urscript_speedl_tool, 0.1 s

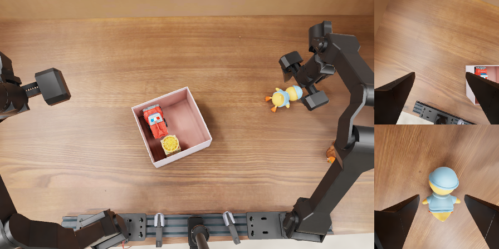R 350 725 353, 0 100 2, 40 2 -91, 73. L -326 476 202, -15 93 33, 93 1 38, 85. Camera 787, 0 95 31, 100 0 0

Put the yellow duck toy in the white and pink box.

speedl(in_tool([-0.001, 0.005, 0.031, 0.00, 0.00, 0.00]), a=5) # right
rq_move(39) # right
speedl(in_tool([0.000, 0.000, 0.000, 0.00, 0.00, 0.00]), a=5) # left
rq_move(2) # left
